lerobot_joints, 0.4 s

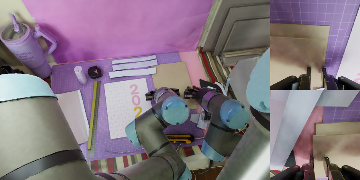R joints 67 -59 147 -217 -72 -16, 515 -284 17, 67 7 -74, -3 100 7, 22. L joints 26 -54 112 -169 -58 -61, 520 -144 17, 60 -4 -80, -4 100 -7, 22. Camera 149 2 779, 45 -5 -89, -10 -100 0
{"right_j1.pos": 67.4, "right_j2.pos": -58.7, "right_j3.pos": 146.9, "right_j4.pos": -217.4, "right_j5.pos": -71.7, "right_j6.pos": -15.6, "right_grip.pos": 25, "left_j1.pos": 25.6, "left_j2.pos": -54.2, "left_j3.pos": 111.9, "left_j4.pos": -168.8, "left_j5.pos": -58.2, "left_j6.pos": -61.1, "left_grip.pos": 25}

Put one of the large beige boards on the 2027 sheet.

{"right_j1.pos": 70.9, "right_j2.pos": -58.6, "right_j3.pos": 148.1, "right_j4.pos": -221.1, "right_j5.pos": -78.8, "right_j6.pos": -6.0, "right_grip.pos": 25, "left_j1.pos": 27.5, "left_j2.pos": -53.7, "left_j3.pos": 111.9, "left_j4.pos": -174.6, "left_j5.pos": -62.5, "left_j6.pos": -50.3, "left_grip.pos": 26}
